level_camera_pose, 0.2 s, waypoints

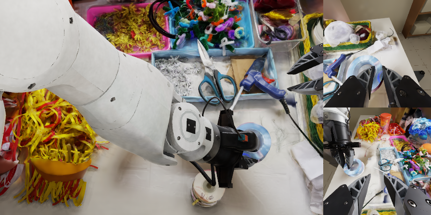R 268 600 299, -67 74 3, 5 0 100, 32. L 185 684 169, 72 70 0, -8 8 -99, 16. Camera 812, 0 93 37, 100 0 0
R567650325433574503505500600032 L546671292572570500492508401016

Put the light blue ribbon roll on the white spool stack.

L530673278567572481469504405000
